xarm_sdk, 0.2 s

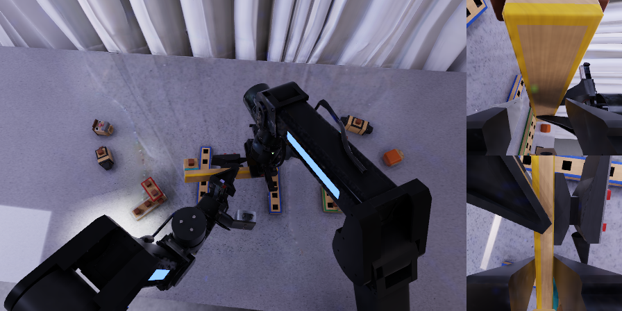R 387 -37 102, -15 19 -97, 98 18 -12, 15. L 373 12 113, 85 -48 -22, 15 -18 97, 53. Camera 150 -6 709, 42 3 -91, 2 -100 -2
right.set_servo_cartesian([387.2, -37.0, 101.6, -173.2, -12.5, 99.0])
right.set_gripper_position(157)
left.set_servo_cartesian([373.4, 12.2, 113.3, 102.8, -4.7, 59.6])
left.set_gripper_position(540)

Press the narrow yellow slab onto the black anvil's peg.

right.set_servo_cartesian([387.7, -37.9, 102.0, -173.4, -12.2, 99.0])
right.set_gripper_position(0)
left.set_servo_cartesian([373.2, 13.2, 115.0, 102.5, -4.8, 60.0])
left.set_gripper_position(545)
